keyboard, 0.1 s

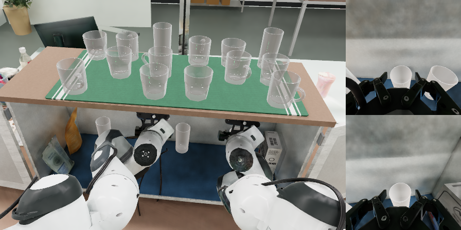R 282 760 867, 19 45 87, 98 0 -22, 88. L -56 762 900, 5 46 89, 100 0 -6, 87. Camera 903, 1 61 79, 100 -2 0

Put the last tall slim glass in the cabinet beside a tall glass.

-
